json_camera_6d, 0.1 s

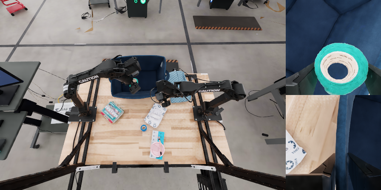R 99 -6 811, -52 5 86, -28 -95 -11, 12. L -58 -77 749, 38 16 91, 53 77 -36, 50. Camera 928, -1 -42 -91
{"right": {"position": [0.099, -0.006, 0.811], "rotation": [-0.811, 0.295, -0.505, -0.277, -0.954, -0.113], "gripper": 0.012}, "left": {"position": [-0.058, -0.077, 0.749], "rotation": [0.758, -0.618, -0.207, 0.530, 0.769, -0.356], "gripper": 0.050}}

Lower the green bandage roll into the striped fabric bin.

{"right": {"position": [0.100, -0.006, 0.811], "rotation": [-0.812, 0.293, -0.505, -0.275, -0.955, -0.111], "gripper": 0.000}, "left": {"position": [-0.058, -0.092, 0.774], "rotation": [0.760, -0.616, -0.208, 0.530, 0.772, -0.351], "gripper": 0.008}}
